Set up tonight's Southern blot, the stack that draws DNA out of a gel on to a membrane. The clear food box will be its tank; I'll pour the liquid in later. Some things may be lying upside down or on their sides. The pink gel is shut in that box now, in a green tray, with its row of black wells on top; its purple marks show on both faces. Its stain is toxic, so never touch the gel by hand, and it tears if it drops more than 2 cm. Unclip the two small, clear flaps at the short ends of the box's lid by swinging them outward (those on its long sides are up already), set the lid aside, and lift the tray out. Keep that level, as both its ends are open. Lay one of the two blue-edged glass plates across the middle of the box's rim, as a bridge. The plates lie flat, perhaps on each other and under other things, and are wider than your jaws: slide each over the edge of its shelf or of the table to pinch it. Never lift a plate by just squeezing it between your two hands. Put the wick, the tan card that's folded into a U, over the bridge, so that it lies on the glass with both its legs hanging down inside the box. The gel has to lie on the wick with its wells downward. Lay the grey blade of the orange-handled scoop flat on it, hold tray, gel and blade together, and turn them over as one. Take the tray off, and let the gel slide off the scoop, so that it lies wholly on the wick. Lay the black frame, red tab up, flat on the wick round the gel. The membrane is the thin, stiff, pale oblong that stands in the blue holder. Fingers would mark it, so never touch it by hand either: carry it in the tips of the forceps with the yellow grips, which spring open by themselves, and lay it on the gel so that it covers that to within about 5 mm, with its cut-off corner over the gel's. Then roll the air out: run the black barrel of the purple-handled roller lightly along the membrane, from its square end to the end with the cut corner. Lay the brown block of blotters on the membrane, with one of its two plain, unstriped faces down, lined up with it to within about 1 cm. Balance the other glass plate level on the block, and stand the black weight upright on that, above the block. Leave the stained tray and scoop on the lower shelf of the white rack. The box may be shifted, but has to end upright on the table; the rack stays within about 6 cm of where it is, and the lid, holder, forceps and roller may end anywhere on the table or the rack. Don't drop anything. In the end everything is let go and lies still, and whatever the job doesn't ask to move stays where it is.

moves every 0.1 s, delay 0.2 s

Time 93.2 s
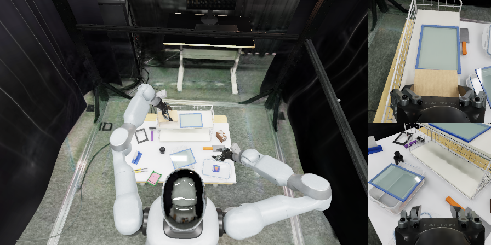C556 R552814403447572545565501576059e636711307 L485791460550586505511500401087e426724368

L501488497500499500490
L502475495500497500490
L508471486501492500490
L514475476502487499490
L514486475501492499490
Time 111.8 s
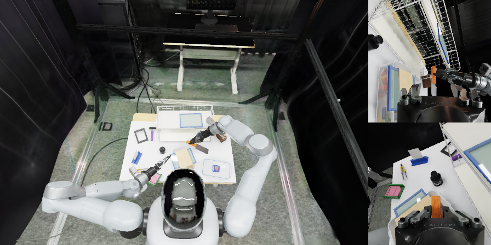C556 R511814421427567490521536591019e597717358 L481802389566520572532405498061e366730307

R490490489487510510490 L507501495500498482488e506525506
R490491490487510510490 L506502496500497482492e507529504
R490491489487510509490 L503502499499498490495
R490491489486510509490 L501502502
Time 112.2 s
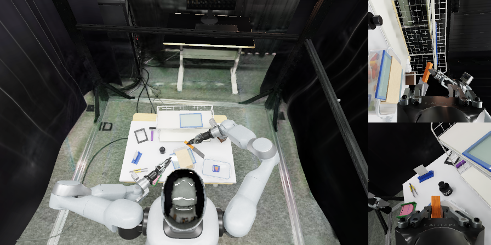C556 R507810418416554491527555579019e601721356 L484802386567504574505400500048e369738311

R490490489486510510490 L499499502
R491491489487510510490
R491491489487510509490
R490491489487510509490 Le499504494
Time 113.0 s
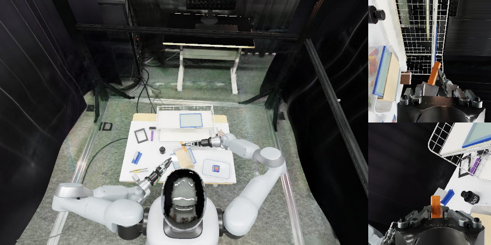C556 R498802411403525503524586544019e611730348 L485802386566501575500400501046e369742310

R489493488486509510490
R490497488487509510490
R491503489488509509490
R492506490489508508490
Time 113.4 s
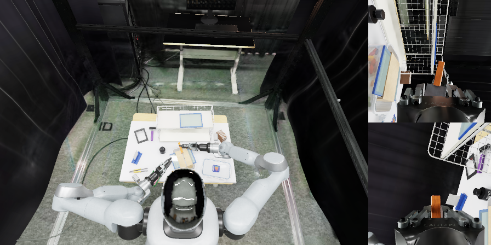C556 R494799407402513514516596524019e615734343 L485802386566501575500400501046e369742310

R493506491491506506490 Le500504494
R496505494494505504490 Le500505494
R497503496495504504490
R497503496495503503490
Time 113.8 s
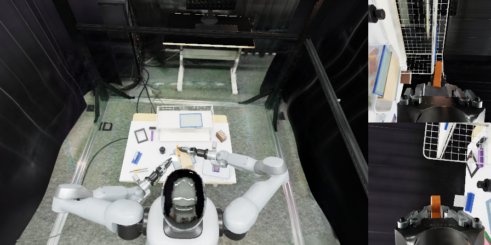C556 R491801404403505523507599510019e616739341 L485802386566501575500400502046e369743309

R497503497496503503490
R496503497496503503490
R496504496495503504490
R497501497497502503490
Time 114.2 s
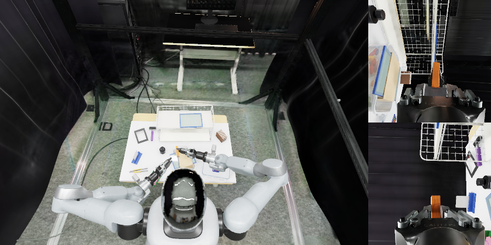C556 R490802403404502528503600503019e616742340 L485802386566501575500400501046e369743308

R498500498
R499498500
R500498500
hold
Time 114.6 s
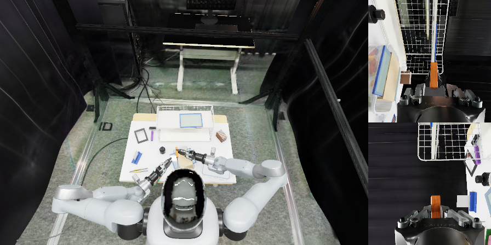C556 R489804402405500530500600500019e615744339 L485802386566501575500400501046e369744308

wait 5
L506501508
L511502514500501500500
L510500514
L507501512
L507501511
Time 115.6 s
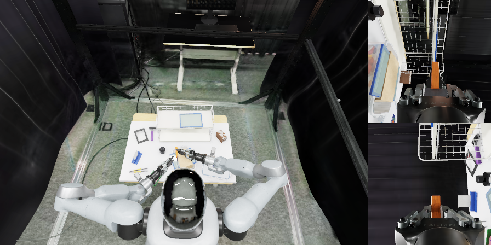C556 R489803402405500530500600500019e615744339 L488803389567501574500400502046e370745310

L506500511e503510501
L503500508e502508497
L503500505
L504500505
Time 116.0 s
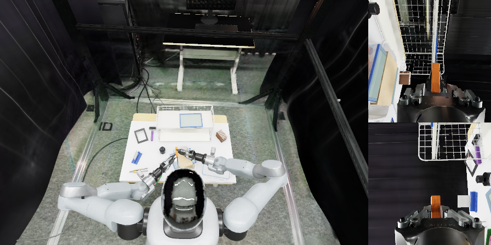C556 R489803402405500530500600500019e615744339 L491803393567501574500400502046e372748312

L504501506
L503500507
L503500507
L502500506e502507497
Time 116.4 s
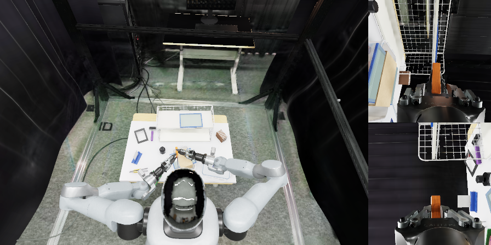C556 R489803402405500530500600500019e615744339 L492803394567501574500400502046e372750312

L501500504501500500462e501506496
L500500502501500500462
L499500501500500500472
L500500501500500500490
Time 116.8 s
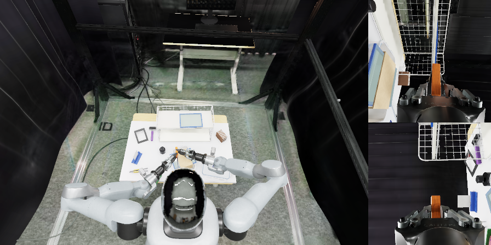C556 R489803402405500530500600500019e615744339 L493803395567501574500400501027e373751312

L500500501500500500490
L500500501500500500490
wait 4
R499500500500500500518
R499500500500500500518
R499500500500500500515
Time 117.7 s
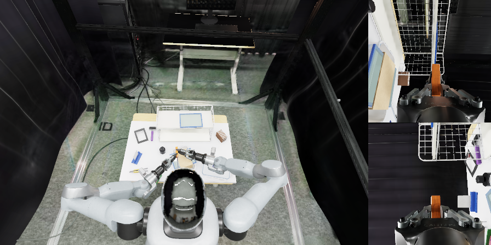C556 R489803402405500530500600500019e615744339 L493803396567501574500400501018e373751312

R499500500500500500505
hold
hold
hold
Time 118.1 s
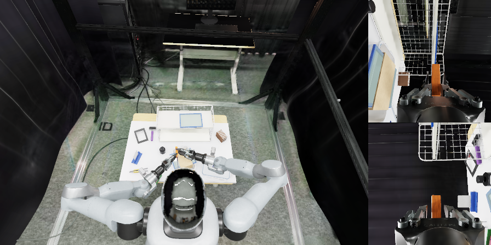C556 R489803402405500530500600500035e615744339 L493803396567501574500400501018e373751312

R515501496
R529501492
R528503494
R520501495503497498500
R519499495507495497500
R519500503511494495500
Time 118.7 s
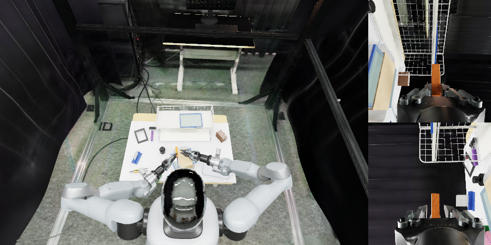C556 R497803400404500529500600501035e619741335 L493803396567501574500400501018e373751312

R512500504513491494500
R507499507515490494500 Le500504494
R507500507515490494500 Le500505493
R508500506515490494500
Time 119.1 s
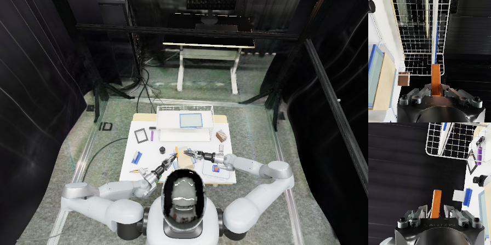C556 R502802399402503518506598517035e620738336 L493803396567501574500400501018e373751312

R508499507515490494500
R507500507515491494500
R507500507515491493500
R507500506515490493500
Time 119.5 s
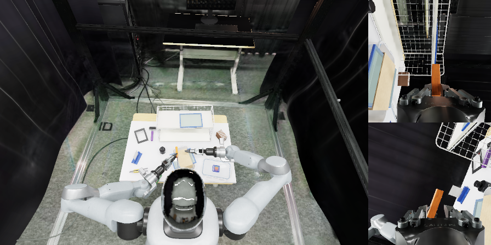C556 R504801400400509504510591539035e617735340 L493803396567501574500400501018e373752311

R507498507515490494500
R507499506515490494500
R508499506515490494500
R508499506514490494500
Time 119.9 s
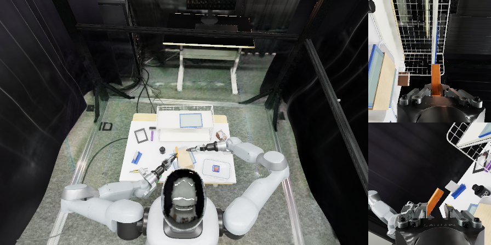C556 R507801401402519492511580559035e614731345 L493803396567501574500400501018e373752311

R507499507514491494500 Le500504495
R507499506515491494500 Le500504494
R507498505515490494500
R507498506515490494500
